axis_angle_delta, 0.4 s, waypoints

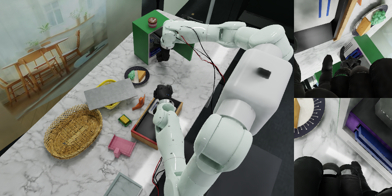R 562 -333 68, 86 -11 -49, 48 -12 87, 90, tips -40 -84 201, -26 -202 194, -9 -130 105, 7 -131 92, 23 -123 99. L 345 -95 75, 23 -31 -92, 60 -70 39, 58, tips -44 109 208, -44 184 193, -21 130 100, -12 126 86, 11 123 92. Camera 24 545 1079, 32 -48 -82, -83 -55 0

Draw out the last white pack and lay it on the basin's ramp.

right position: -2.1 0.6 -0.4; rotation: -0.24 0.92 0.30 0.8; gripper: 9.2; thumb: 0.0 0.0 0.0; index: 0.0 0.0 0.0
left position: -0.3 4.4 -0.4; rotation: -0.41 0.86 -0.30 1.5; gripper: 5.9; thumb: -0.1 0.2 0.0; index: 0.1 -0.2 0.0
